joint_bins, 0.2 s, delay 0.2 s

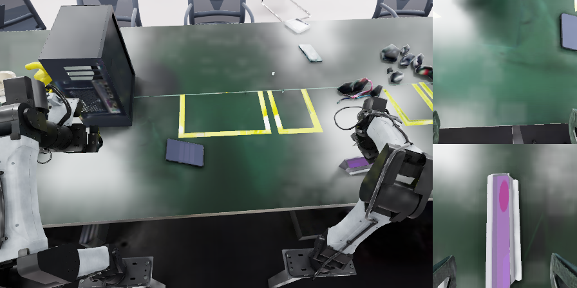R joints -25 101 75 -43 28 50, 326 -551 120, 9 -56 -83, -99 -17 1, 73. L joints 13 77 98 -84 5 12, 274 357 306, 46 1 -89, 0 -100 -1, 98. Camera -109 17 837, 56 -3 -83, -5 -100 0

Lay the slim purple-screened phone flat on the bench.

127 132 125 134 129 128 186 128 128 128 128 128 128 255
